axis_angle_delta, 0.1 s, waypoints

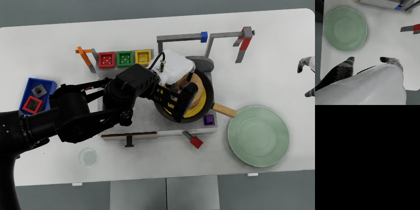R 393 -345 215, 6 19 -98, 98 16 9, 50, tips -1 116 195, 2 182 210, -15 120 159, -37 126 154, -58 132 150. L 416 -68 176, -12 -33 -93, 83 -55 9, 21, tips 6 107 200, 7 164 213, 18 115 159, 40 119 155, 62 123 151. Camera 150 -4 866, 30 1 -95, -5 -100 -3

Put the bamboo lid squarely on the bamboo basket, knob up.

right position: 0.0 0.0 0.0; rotation: -0.22 -0.98 -0.02 0.1; gripper: 5.5; thumb: 0.0 0.1 0.0; index: 0.0 -0.1 0.0; little: 0.0 0.0 0.0
left position: -0.1 0.0 -0.7; rotation: -0.13 0.34 0.93 0.5; gripper: 0.0; index: 0.0 0.0 0.0
